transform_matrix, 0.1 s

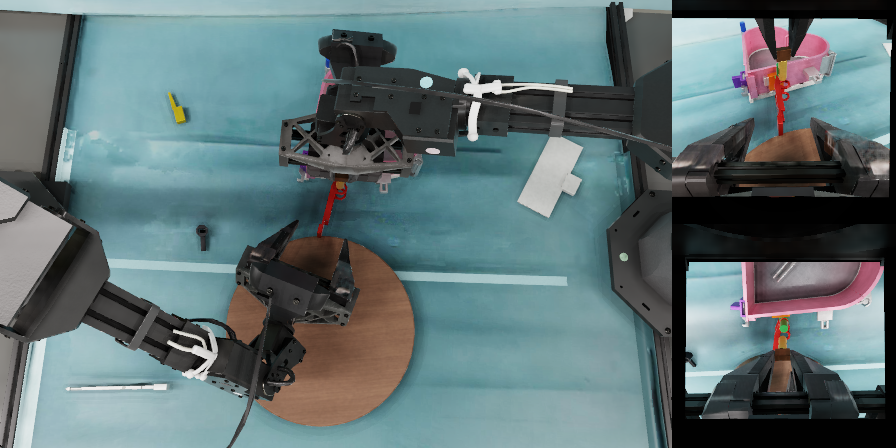R 87 5 105, 3 1 -100, -6 -100 -1, 17. L 15 31 54, 90 -33 -27, -34 -94 0, 64. Camera -184 37 815, 27 -3 -96, 2 -100 4
right matrix: 0.998 -0.058 0.027 0.087 -0.058 -0.998 0.009 0.005 0.026 -0.010 -1.000 0.105; gripper: 0.017
left matrix: 0.255 -0.344 0.904 0.015 -0.098 -0.939 -0.329 0.031 0.962 -0.005 -0.273 0.054; gripper: 0.064

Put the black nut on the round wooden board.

right matrix: 0.998 -0.058 0.023 0.086 -0.058 -0.998 0.009 0.003 0.022 -0.011 -1.000 0.101; gripper: 0.000
left matrix: 0.254 -0.343 0.904 0.015 -0.099 -0.939 -0.329 0.031 0.962 -0.006 -0.273 0.054; gripper: 0.065
